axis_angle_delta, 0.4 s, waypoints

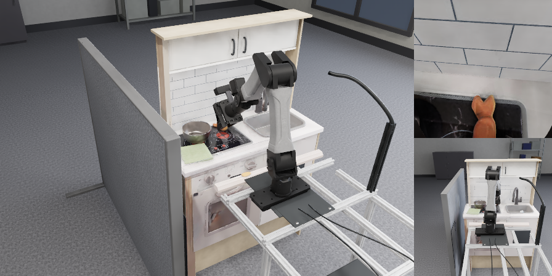R 437 -57 20, 74 8 -67, 10 -99 -1, 49. Camera -691 665 801, 74 -42 -53, -49 -87 1

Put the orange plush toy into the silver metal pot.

position: 0.8 0.1 -0.3; rotation: -0.20 -0.61 0.77 1.2; gripper: 5.3
